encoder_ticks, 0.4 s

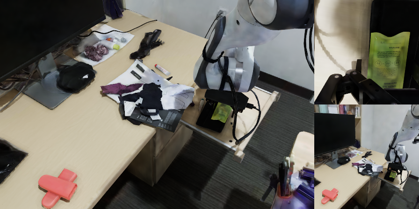R joints -29 50 -11 -118 32 165 18, 384 -378 -55, 0 0 -100, 100 10 0, 75. Camera 238 341 763, 35 -57 -75, -85 -52 0
1715,2612,1928,710,2417,3926,2248,75

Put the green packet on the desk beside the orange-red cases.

1717,2605,1926,703,2417,3925,2245,76
